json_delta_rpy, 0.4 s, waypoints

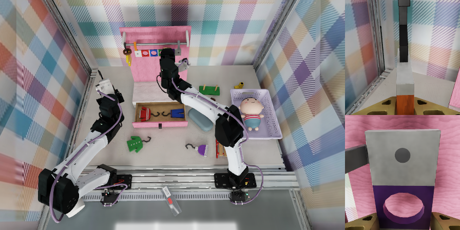R 511 21 361, 100 1 0, 0 -1 -100, 36. L 353 294 311, 91 40 -8, 40 -91 1, 10. Camera -161 1 954, 50 0 -87, -1 -100 -1

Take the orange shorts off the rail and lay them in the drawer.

{"right": {"position": {"x": 0.1, "y": -0.1, "z": -1.0}, "grip": 0.55}, "left": {"position": {"x": 0.0, "y": 0.0, "z": 0.1}, "grip": 0.00}}
